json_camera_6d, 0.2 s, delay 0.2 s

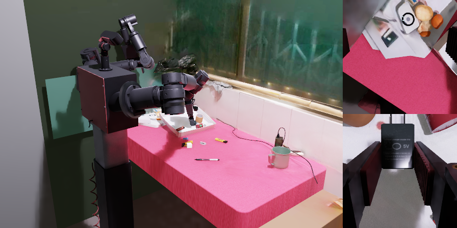R 142 54 2217, 18 68 71, 7 71 -70, 30. L -235 -280 2232, 22 83 52, 95 -7 -29, 86. Camera 861, 0 -94 -34
{"right": {"position": [0.142, 0.054, 2.217], "rotation": [0.982, -0.169, -0.081, 0.065, 0.713, -0.698], "gripper": 0.030}, "left": {"position": [-0.235, -0.280, 2.232], "rotation": [0.206, -0.557, 0.804, 0.953, -0.072, -0.293], "gripper": 0.086}}

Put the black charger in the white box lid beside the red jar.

{"right": {"position": [0.141, 0.053, 2.217], "rotation": [0.982, -0.165, -0.088, 0.058, 0.715, -0.697], "gripper": 0.040}, "left": {"position": [-0.237, -0.281, 2.234], "rotation": [0.207, -0.557, 0.804, 0.953, -0.071, -0.294], "gripper": 0.086}}
